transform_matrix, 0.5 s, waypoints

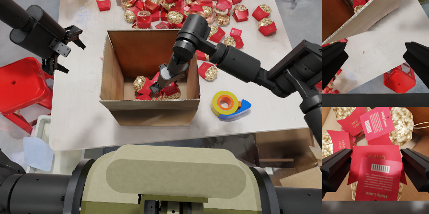R 421 28 161, 18 14 -97, 57 -82 -2, 66. L 389 306 390, 19 -12 -97, -83 51 -23, 76. Camera 22 10 978, 35 4 -94, 5 -100 -2
right matrix: 0.802 0.570 0.176 0.421 0.552 -0.821 0.145 0.028 0.227 -0.019 -0.974 0.161; gripper: 0.066
left matrix: -0.525 -0.829 0.193 0.389 -0.851 0.510 -0.124 0.306 0.004 -0.229 -0.973 0.390; gripper: 0.076

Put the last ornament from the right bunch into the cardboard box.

right matrix: 0.820 0.550 0.158 0.412 0.542 -0.835 0.091 0.025 0.182 0.011 -0.983 0.124; gripper: 0.055
left matrix: -0.524 -0.830 0.193 0.389 -0.852 0.509 -0.123 0.306 0.004 -0.229 -0.973 0.390; gripper: 0.078
